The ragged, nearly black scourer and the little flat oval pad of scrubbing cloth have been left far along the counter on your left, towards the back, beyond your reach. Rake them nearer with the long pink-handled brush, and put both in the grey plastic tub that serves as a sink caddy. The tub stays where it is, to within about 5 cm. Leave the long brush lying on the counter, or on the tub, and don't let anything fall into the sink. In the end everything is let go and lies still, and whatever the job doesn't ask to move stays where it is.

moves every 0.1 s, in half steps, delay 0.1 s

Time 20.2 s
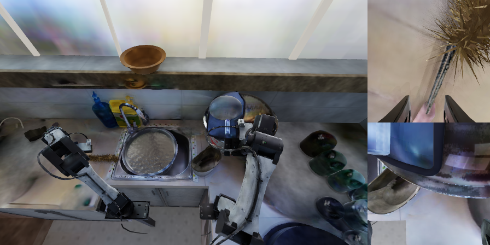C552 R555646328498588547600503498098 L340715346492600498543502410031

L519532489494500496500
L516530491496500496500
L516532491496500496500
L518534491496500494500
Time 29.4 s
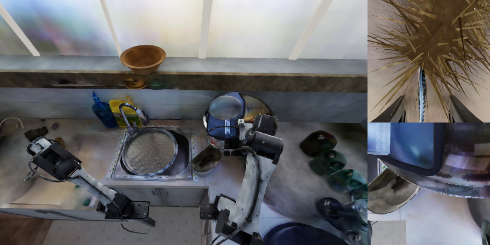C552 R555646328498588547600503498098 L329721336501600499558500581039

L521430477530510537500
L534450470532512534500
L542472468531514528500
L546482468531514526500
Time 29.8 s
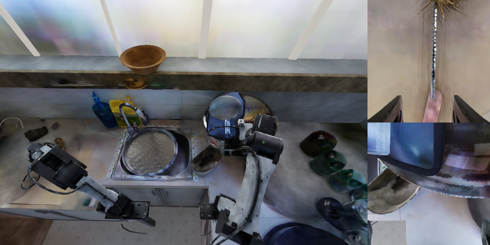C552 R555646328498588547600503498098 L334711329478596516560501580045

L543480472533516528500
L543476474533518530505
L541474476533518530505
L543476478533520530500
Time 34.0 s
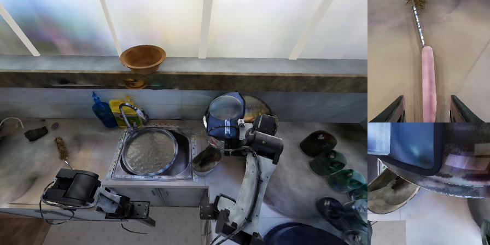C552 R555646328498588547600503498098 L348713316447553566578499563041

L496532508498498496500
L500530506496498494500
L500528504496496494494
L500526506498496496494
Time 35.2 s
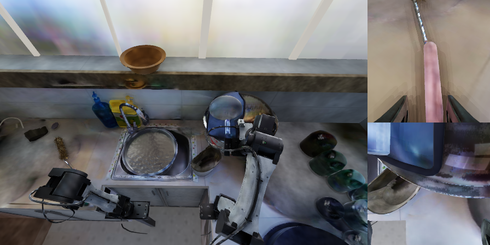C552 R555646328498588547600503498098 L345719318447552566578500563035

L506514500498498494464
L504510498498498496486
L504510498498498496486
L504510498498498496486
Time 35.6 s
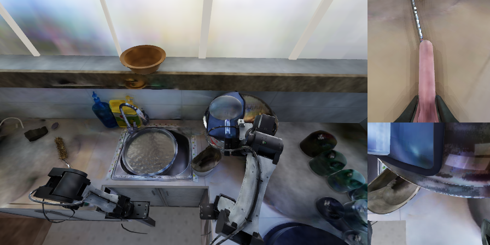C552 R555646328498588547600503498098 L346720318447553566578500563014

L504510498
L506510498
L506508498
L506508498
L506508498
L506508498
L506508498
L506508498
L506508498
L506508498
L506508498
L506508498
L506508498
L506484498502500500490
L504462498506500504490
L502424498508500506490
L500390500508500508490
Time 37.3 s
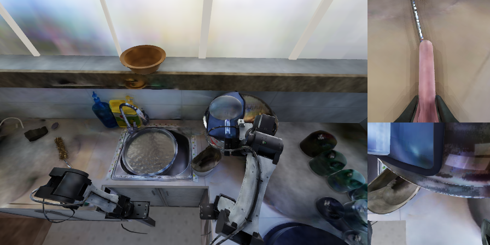C552 R555646328498588547600503498098 L347719318448554566577497563014

L488362505507498514490
L467342512507498520490
L457362516509500526490
L442368539509498530490
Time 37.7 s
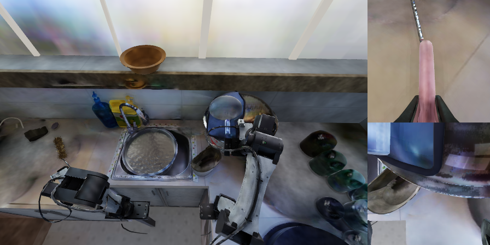C552 R555646328498588547600503498098 L349708317450559564575492565014

L437382557507494522490
L431390571507490520490
L423398568509484520490
L425418564507482514490
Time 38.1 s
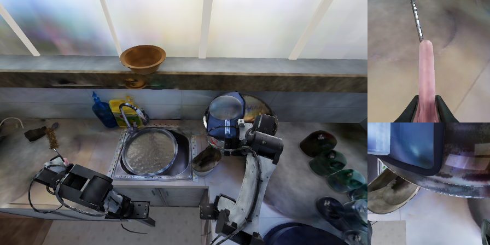C552 R555646328498588547600503498098 L342697327447556563575497566014

L425424562507482514490
L423416562507482516490
L425414562509482516490
L427414565509482514490
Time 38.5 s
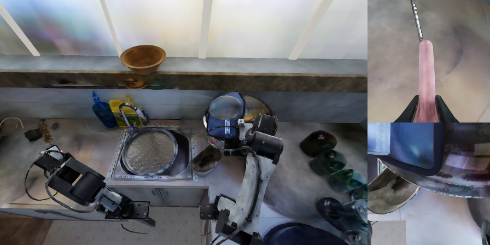C552 R555646328498588547600503498098 L333693338442558558570498572014

L427414565509482514490
L431414561509482514490
L444418543511486517490
L450420536511488517490
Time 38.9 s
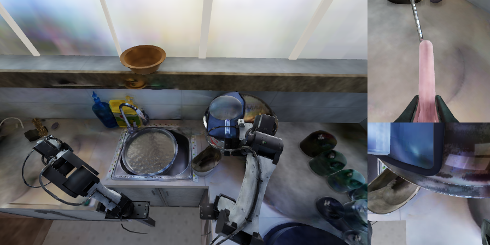C552 R555646328498588547600503498098 L325690348438559553564499577014

L454424532511490515490
L456422536511492515490
L460424534511494517490
L465424528511494517490
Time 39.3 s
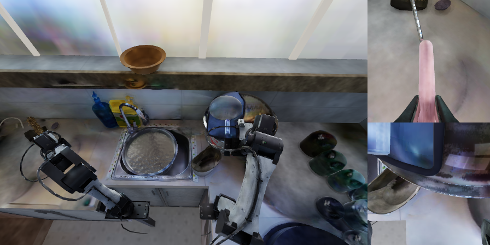C552 R555646328498588547600503498098 L321688353436559549560500580014

L469426525511496515490
L471428523511496515490
L471428523511498517490
L471428523511498515490
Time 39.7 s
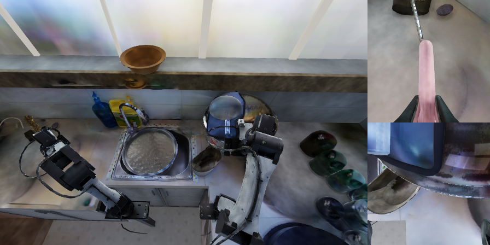C552 R555646328498588547600503498098 L318687356434559547558500581014

L473428521511498515490
L475428517513498515490
L479430513513500515490
L481434511511500515490
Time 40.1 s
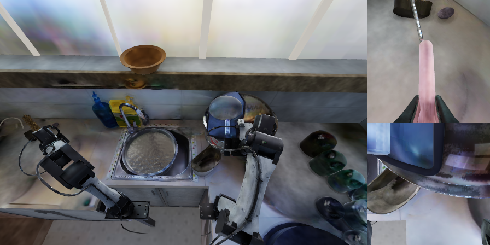C552 R555646328498588547600503498098 L317686357433559546557500582014

L483434511511502515490
L483434511511502515490
L483432511511502515490
L488440509511502513490
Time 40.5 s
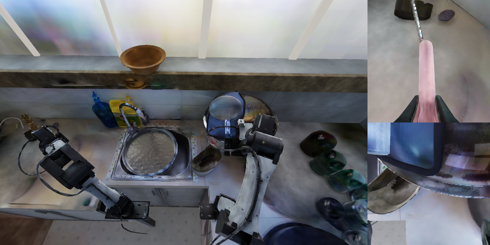C552 R555646328498588547600503498098 L316685358432558546556500583014

L492456506508502510490
L498468502506502506490
L498472500504502506490
L498474500504500506490
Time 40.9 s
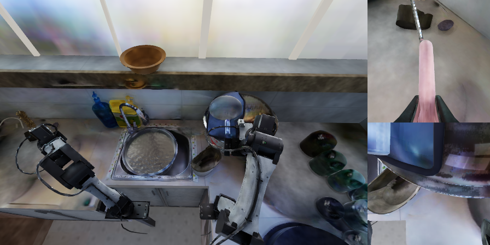C552 R555646328498588547600503498098 L315682359431555547556500583014

L500476500504502504490
L502482500
L502490500
hold
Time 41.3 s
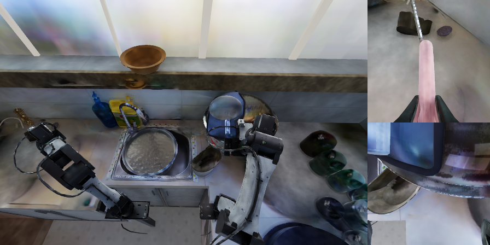C552 R555646328498588547600503498098 L315678359430552548557500582014

L500504500
L500504500
L500504500
L500504500
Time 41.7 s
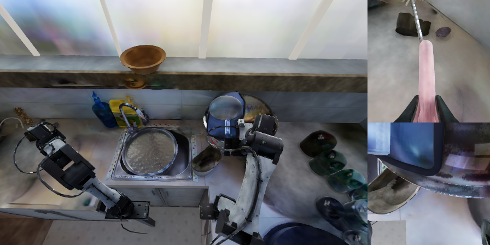C552 R555646328498588547600503498098 L315678359430552549557500582014

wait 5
L474520499492500492490
L450536500487502483490
L426554500483504477490
L420582496479504471490
L422592496477504469490
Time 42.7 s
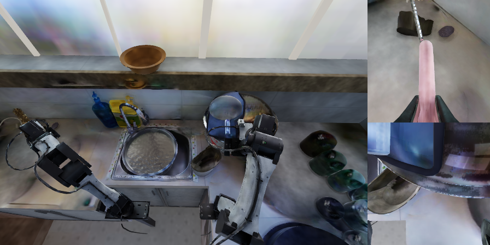C552 R555646328498588547600503498098 L307678360435560546558500582014

L430582503481506473490
L435574515481506475490
L439572523481504475490
L457574518487502481490
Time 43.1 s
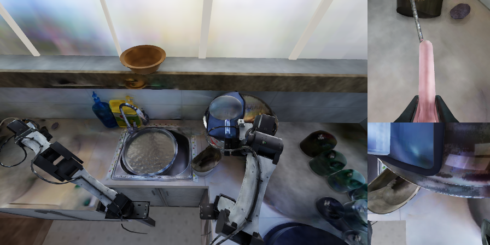C552 R555646328498588547600503498098 L296686361447575540559499581014

L474580509492502490490
L502568492493500488490
L517554481491500486490
L531540471487500481490
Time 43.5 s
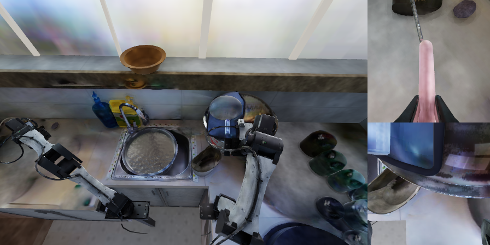C552 R555646328498588547600503498098 L292690363449577538560500580014

L544528462485500477490
L552508454483500475490
L556498453483500475490
L552496452485498479490
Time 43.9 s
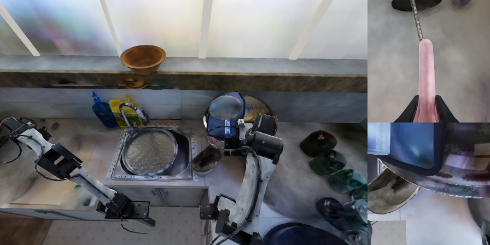C552 R555646328498588547600503498098 L297687360455582535560499580014

L550494452485498479490
L552494450485498479490
L550490450487498481490
L551490448487498483490
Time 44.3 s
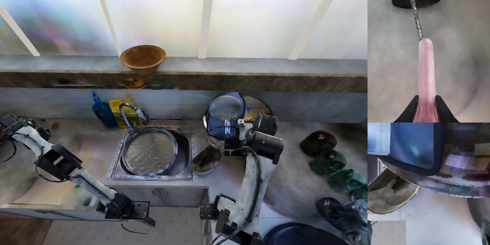C552 R555646328498588547600503498098 L306682355462587531561499579014

L551488448487498483490
L553492446485498481490
L553492446485498481490
L553490448487498483490
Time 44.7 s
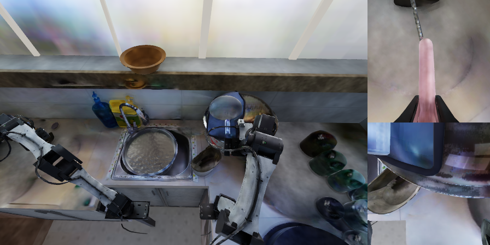C552 R555646328498588547600503498098 L314676349468591527561498579014

L553488448487498485490
L555492447485496483490
L555494447485498483490
L555498445487498485490
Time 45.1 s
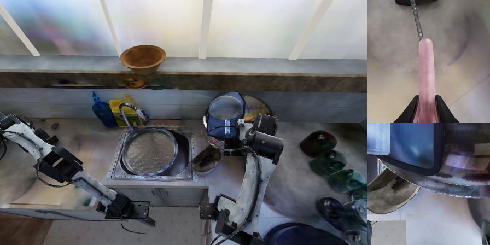C552 R555646328498588547600503498098 L322670343474594523561497579014

L555502443487498487490
L559506441489496487490
L561510441488496489490
L561512441488498489490
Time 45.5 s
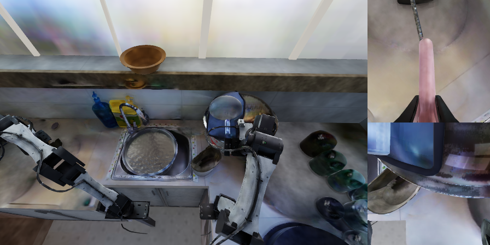C552 R555646328498588547600503498098 L331667337478595520561497580014

L559516443488498489490
L557518443490498492490
L559520443490498492490
L559522443490498492490
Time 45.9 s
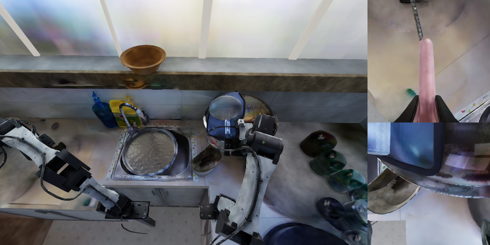C552 R555646328498588547600503498098 L340665330479596519560497580014

L559524445490498492490
L555528449492498492490
L548528452492498492490
L542528458492498492490
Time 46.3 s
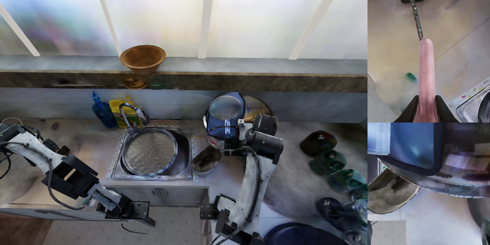C552 R555646328498588547600503498098 L349664323479596518560498580014

L528530469492498492490
L523530473492498492490
L521530475492498492490
L523530473492498492490
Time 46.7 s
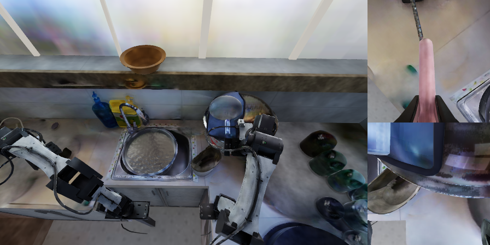C552 R555646328498588547600503498098 L353664320479596518560498580014

L523528473492498492490
L523528473492498492490
L523528475492498492490
L523528475492498492490
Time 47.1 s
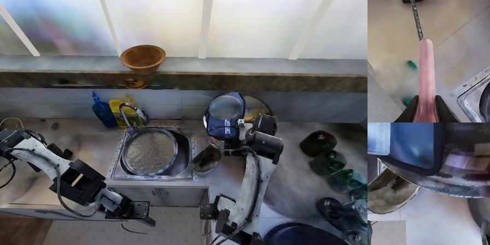C552 R555646328498588547600503498098 L356664318479596518560498580014

L517530479492498492490
L511530481492498492490
L509530484492498492490
L509530484492498492490
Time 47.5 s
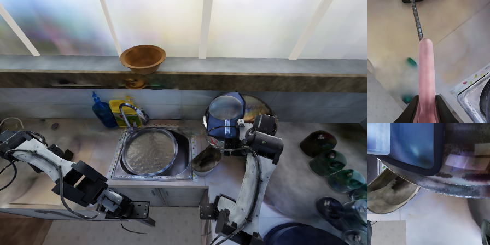C552 R555646328498588547600503498098 L357664317479596518560498580014

L509528484492498492490
L507528484492498492490
L507526486494498492490
L506522490494498492490
L506516492496498492490
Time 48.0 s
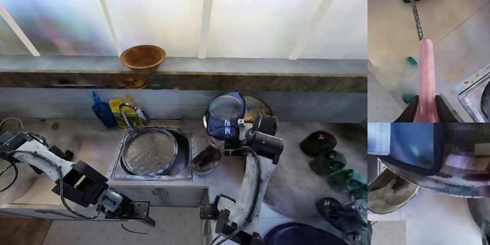C552 R555646328498588547600503498098 L358665316479596518560498580014

L504514494496498494490
L502512496496500496490
L502510496
L502506498
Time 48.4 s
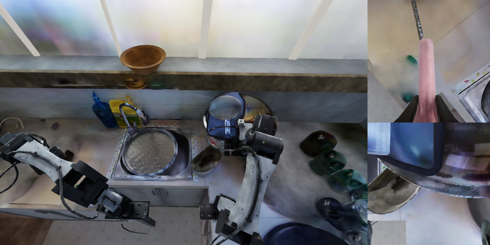C552 R555646328498588547600503498098 L358666315480597517560498580014

L500506498
L500504498
L500504500
L500504500
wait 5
L478488501500506500490
L458478502500510500490
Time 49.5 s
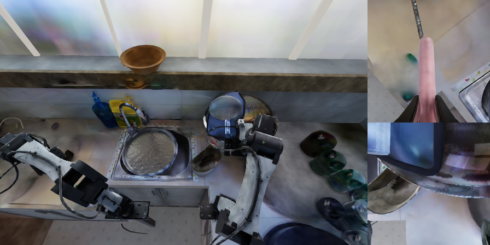C552 R555646328498588547600503498098 L358667315482597516560498580014

L437462511502514504490
L427450519508514508490
L426442538513512515490
L425438556517508521490
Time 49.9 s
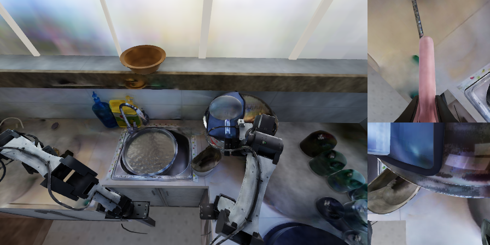C552 R555646328498588547600503498098 L350665315488598513564498577014

L433434565521506523490
L444454575521502523490
L454474590523502523490
L457488598523500523490
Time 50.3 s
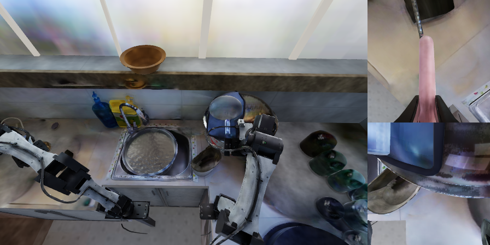C552 R555646328498588547600503498098 L340663322481597516566500575014

L461498594523498519490
L468508589521498515490
L470518589519496513490
L479508567518498509490
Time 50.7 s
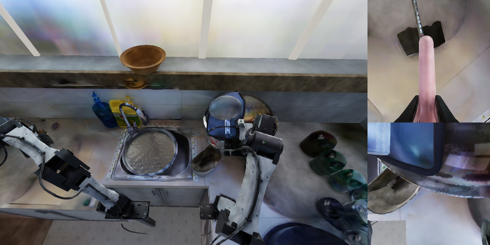C552 R555646328498588547600503498098 L333666335472593523566501575014

L481506567517498511490
L472504573519496513490
L468510587519498515490
L481506569516498509490
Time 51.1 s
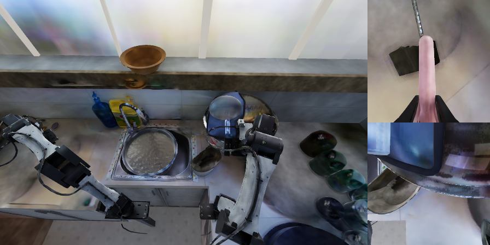C552 R555646328498588547600503498098 L329671345467591527565501576014

L481508567516498509490
L472504575519498513490
L468506589519498517490
L481504569515498511490
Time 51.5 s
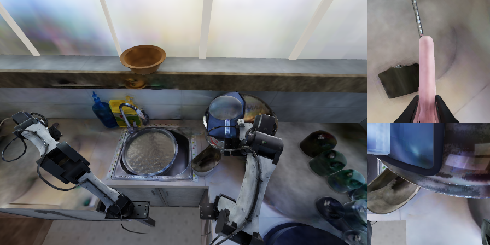C552 R555646328498588547600503498098 L325676353464588529565501576014

L479506567514498507490
L471500569516498509490
L460496576517498511490
L469474569517500513490
